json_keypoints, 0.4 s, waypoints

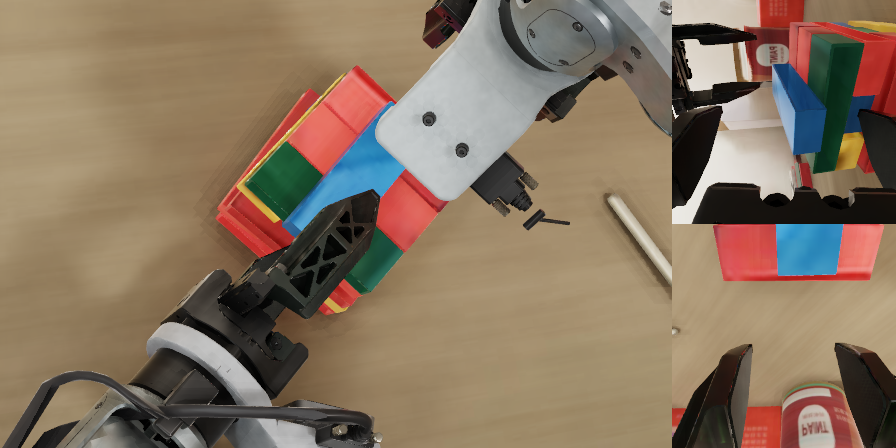R 337 -16 125, 9 -7 -99, 50 87 -2, 45. L 233 40 103, 85 -48 -21, -18 11 -98, 82. Camera 101 194 703, 22 -25 -94, 20 -93 29
{"right": {"points": [326.2, -7.7, 244.1, 320.7, -44.4, 125.4, 353.2, 12.0, 124.3]}, "left": {"points": [131.2, 97.6, 128.2, 223.9, 45.3, 53.1, 242.6, 34.5, 152.4]}}

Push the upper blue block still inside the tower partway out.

{"right": {"points": [326.0, -7.2, 246.5, 321.0, -43.4, 127.5, 353.9, 14.2, 127.1]}, "left": {"points": [147.8, 87.6, 126.3, 240.5, 35.6, 50.8, 259.9, 25.4, 150.2]}}
